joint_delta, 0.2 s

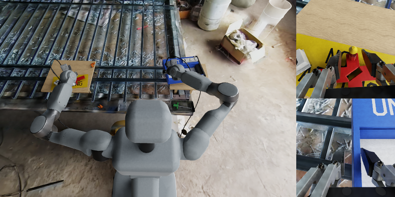R joints 41 50 -84 87 128 -26 34, 700 -150 153, 61 12 -79, 19 -98 -1, 31. L joints 6 -19 25 -79 -107 37 -41, 635 611 149, 60 32 -73, 47 -88 0, 38. Camera -197 8 1206, 51 -1 -86, 2 -100 3

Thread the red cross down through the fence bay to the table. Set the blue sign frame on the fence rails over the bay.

R510509478491504509490499 L457505561504486484508462
